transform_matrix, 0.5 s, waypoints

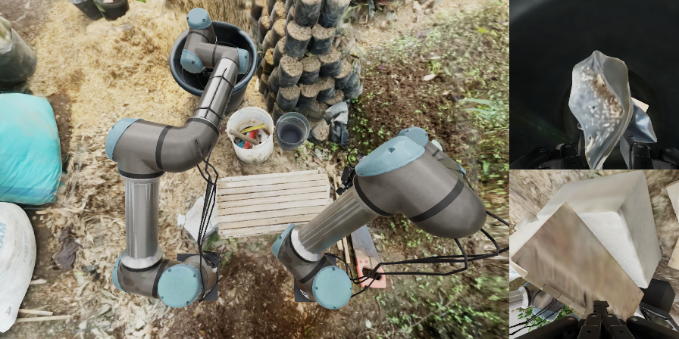R 314 -313 158, -58 75 -31, -57 -65 -50, 0. L 840 171 143, 5 -8 -100, -51 85 -10, 45. Camera 117 2 1096, 29 1 -96, 1 -100 0
right matrix: 0.577 -0.571 -0.583 0.314 0.116 -0.650 0.751 -0.313 -0.808 -0.502 -0.309 0.158; gripper: 0.000
left matrix: -0.857 -0.513 0.052 0.840 -0.515 0.853 -0.084 0.171 -0.001 -0.099 -0.995 0.143; gripper: 0.045

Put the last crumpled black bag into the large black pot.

right matrix: 0.577 -0.572 -0.583 0.314 0.116 -0.649 0.752 -0.313 -0.809 -0.501 -0.308 0.158
left matrix: -0.857 -0.514 0.051 0.839 -0.516 0.852 -0.087 0.169 0.002 -0.101 -0.995 0.107; gripper: 0.085
